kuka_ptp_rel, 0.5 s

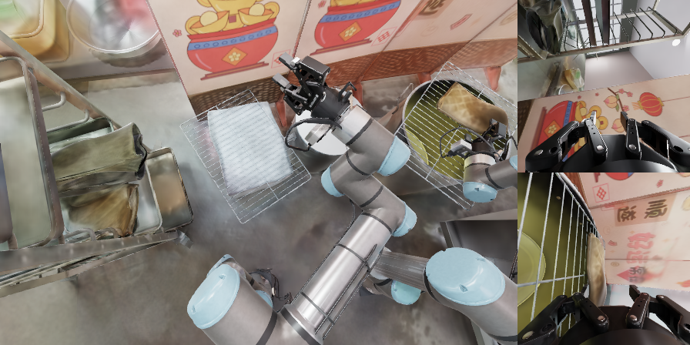R joints 41 -89 100 5 79 -93, 544 -613 550, 77 -58 -27, 21 -17 96, 85. L joints 41 -85 88 -151 2 67, 617 177 859, 74 67 1, 10 -13 99, 55. Camera 293 288 1302, 21 -8 -97, -11 -99 6

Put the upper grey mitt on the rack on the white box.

R: GRIP(84.1)
L: PTP_REL {A1 14.21, A2 18.25, A3 -14.88, A4 -14.79, A5 10.23, A6 16.74}
L: GRIP(54.5)
